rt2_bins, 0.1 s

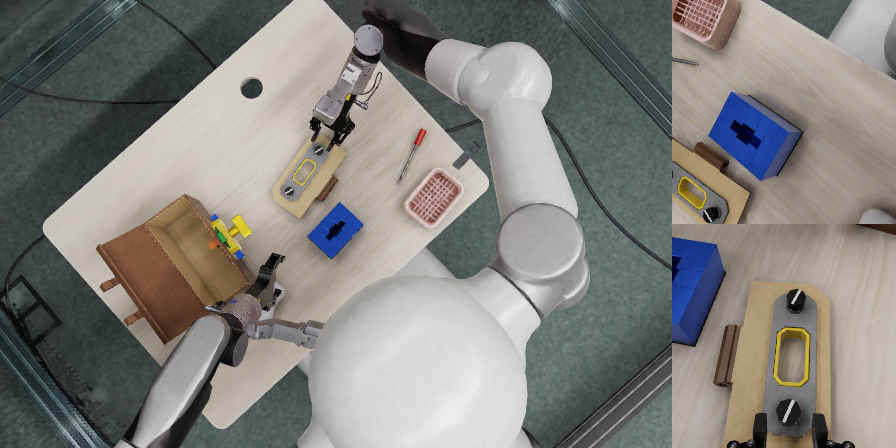R 394 -180 59, -22 73 -65, 96 28 -1, 32. L 243 78 153, 9 -48 -87, -56 70 -44, 66. Camera 182 -22 1421, 5 -4 -100, -67 -74 0

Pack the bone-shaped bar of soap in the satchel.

0 128 128 128 128 128 128 139 124 135 124 123 135 140 8
